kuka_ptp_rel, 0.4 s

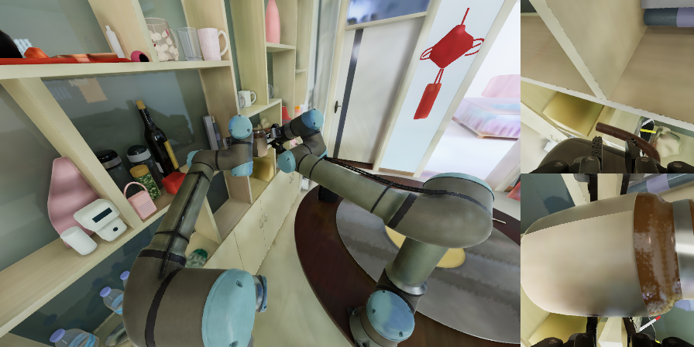R joints -40 -93 -82 -34 89 104, 560 135 588, 58 65 -49, 48 21 85, 22. L joints -85 -67 -101 -46 98 75, 496 243 595, 82 21 -54, 47 29 83, 22. Camera -247 21 915, 82 18 -54, 16 -98 -8

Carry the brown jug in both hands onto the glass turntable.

R: PTP_REL {A1 -0.50, A2 1.54, A3 -3.54, A4 2.00, A5 -1.53, A6 0.60}
R: GRIP(21.8)
L: PTP_REL {A1 -1.58, A2 -0.90, A3 -1.33, A4 2.10, A5 -0.54, A6 0.30}
L: GRIP(21.8)
